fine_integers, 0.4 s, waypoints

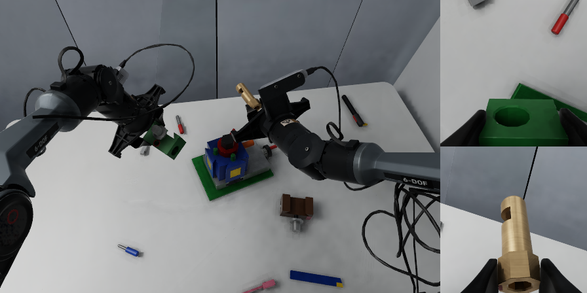R 432 -89 207, 88 18 -44, 28 -95 16, 27. L 429 142 163, 25 -25 -94, 68 -64 35, 49. Camera 10 48 710, 55 -8 -83, -14 -99 0
43175,-8886,20744,-26066,-5012,-16485,2744,42876,14249,16317,25668,11137,1840,4858

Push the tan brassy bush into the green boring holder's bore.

37579,-4208,18713,-25358,-8331,-16213,0,43064,14253,16435,25529,11217,1910,476
